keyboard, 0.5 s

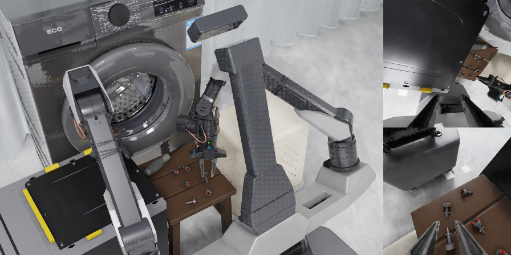R 53 1152 1038, 1 93 -37, -100 -1 -3, 21. L -198 970 924, 47 88 -10, 55 -20 81, 28. Camera 1467, 0 67 74, 100 0 0

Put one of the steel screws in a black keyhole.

R> x1 L> a1 r1 x1
